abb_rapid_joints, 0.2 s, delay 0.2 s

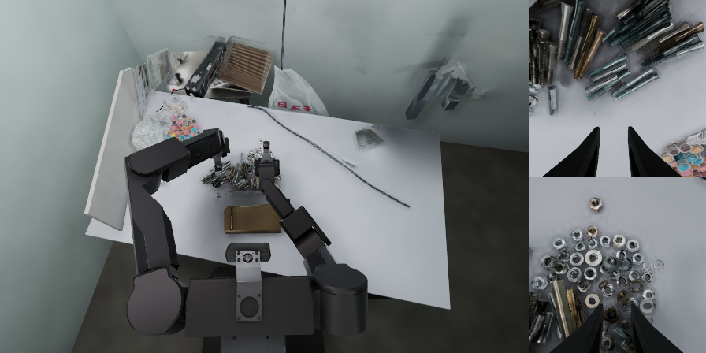R joints -30 -1 36 -74 -9 -36 66, 547 -48 40, 59 -2 -81, -2 -100 0, 25. L joints 85 -18 -114 63 -53 -46 47, 570 150 90, 8 1 -100, -13 99 0, 25. Camera -5 -43 1144, 41 1 -91, -3 -100 -2
T_ROB_R: MoveAbsJ [-30.4,-1.2,36.2,-74.5,-9.2,-36.2,66.3], vmax, fine, tool0;
T_ROB_R: g_MoveTo 24.6;
T_ROB_L: MoveAbsJ [85.1,-17.7,-114.3,63.4,-53.2,-46.4,47.5], vmax, fine, tool0;
T_ROB_L: g_MoveTo 24.6;

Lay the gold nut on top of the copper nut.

T_ROB_R: MoveAbsJ [-30.2,-3.6,36.1,-70.9,-7.8,-40.1,64.4], vmax, fine, tool0;
T_ROB_R: g_MoveTo 24.1;
T_ROB_L: g_MoveTo 23.9;
